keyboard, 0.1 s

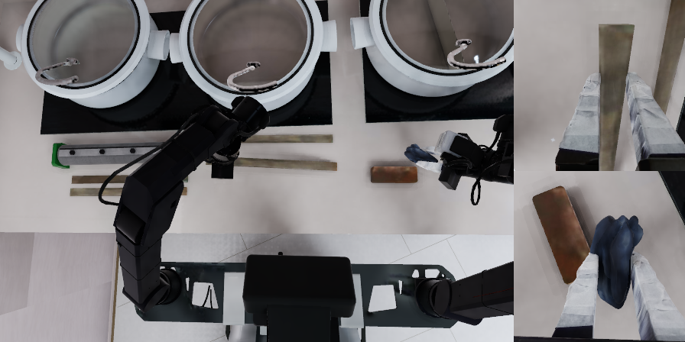R 283 786 150, -64 71 30, 43 1 90, 27. L -168 778 150, -23 97 1, 3 0 100, 21. Camera 851, -11 98 15, 99 11 0

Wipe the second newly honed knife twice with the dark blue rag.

R> a10 s1 q2 x27 L> x21
